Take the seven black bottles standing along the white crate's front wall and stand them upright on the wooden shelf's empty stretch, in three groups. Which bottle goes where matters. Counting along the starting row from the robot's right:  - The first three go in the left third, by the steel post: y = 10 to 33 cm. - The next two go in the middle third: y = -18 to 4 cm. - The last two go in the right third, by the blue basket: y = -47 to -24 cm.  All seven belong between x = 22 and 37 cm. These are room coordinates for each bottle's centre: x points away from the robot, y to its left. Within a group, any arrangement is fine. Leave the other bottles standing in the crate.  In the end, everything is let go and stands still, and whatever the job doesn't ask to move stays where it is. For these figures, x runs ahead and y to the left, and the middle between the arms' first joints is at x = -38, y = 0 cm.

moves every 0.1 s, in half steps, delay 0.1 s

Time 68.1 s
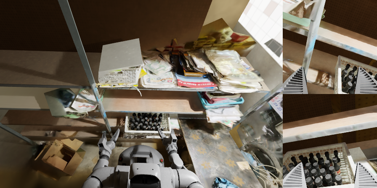C552 R558783376493540591598520499119e575745214 L446769364502539592595472510118e458725200

R477580548482492487500e602548610
R506578542481494481500e594532611
R530566536484498476500e584516600
R545554530486500476500e570506586
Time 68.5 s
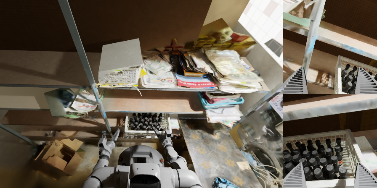C552 R555800383494553584599512499119e594754234 L446769364502539592595472510118e458725200

R546538523489500479500e551500567
R533520515494500487500e531498542
R513506508497500494500e513498518
hold
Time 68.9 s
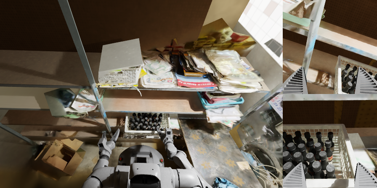C552 R563807387501559581600501498119e603754245 L446769364502539592595472510118e458725200

hold
hold
hold
hold
R498508500500500500460
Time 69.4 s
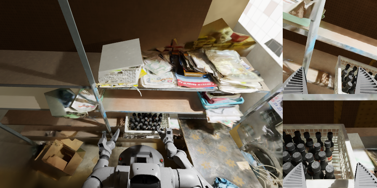C552 R563807387501559580600501498119e603754246 L446769364502539592595472510118e458725200

R499514504500500500460
R502514510502500500460
R500512512502500500461
R500512512502500500469e480512499
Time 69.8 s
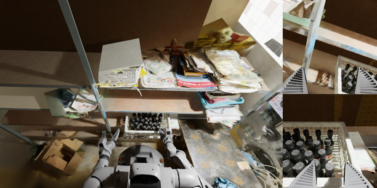C552 R563811387501560580600500498055e603754246 L446769364502539592595472510118e458725200

R500510514502500502493e477512497
R500516510
R504514512
R501520518
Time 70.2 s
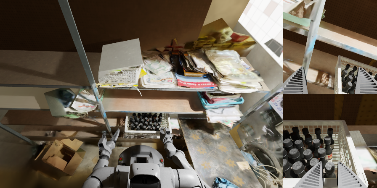C552 R563814389501560580600500499034e600756246 L446769364502539592595472510118e458725200

R499526522
R499524520
R501520520
R500512514
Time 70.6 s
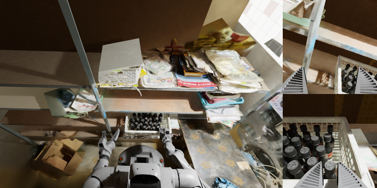C552 R563820392501560580600500499034e599757248 L446769364502539592595472510118e458725200

R500506510
R497502507500500500481
R498500502500500500481
R498500502500500500490
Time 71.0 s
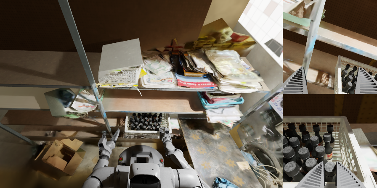C552 R563821393501560580600501498026e598758249 L446769364502539592595472510118e458725200

R500500500502500500491
R500498500502500500491
R500498500500500500491
R500486500
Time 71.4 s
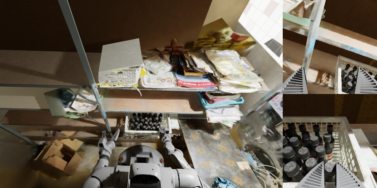C552 R563821393501559581600500498025e598758249 L446769364502539592595472510118e458725200

R502472500
R506436501502494500490
R506412499500488500490
R502394498500480498490
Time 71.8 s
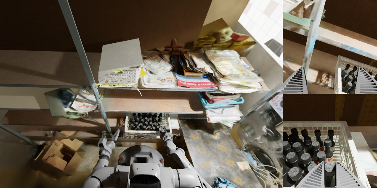C552 R563812394499559580600501501025e601757250 L446769364502539592595472510118e458725200

R499386496500476498490
R497390496502474498490
R495400495502476498490
R495446495500486498490
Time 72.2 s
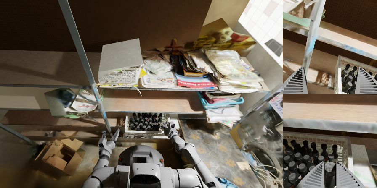C552 R564789394486559580599501516025e611751255 L446769364502539592595472510118e458725200

R497486496
hold
hold
hold
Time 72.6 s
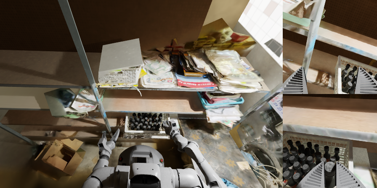C552 R563785393483559579598501520025e614749257 L446769364502539592595472510118e458725200

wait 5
R474482504500492500490
R448466506500482500490
R423446510502476500490
R407438512504474501490
R405430516506474501490
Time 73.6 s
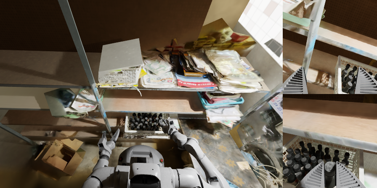C552 R551778393473559576595502533025e616748266 L446769364502539592595472510118e458725200

R407428516506476499490
R409426516506478499490
R408420518506480499490
R408420520506484501490e489476611
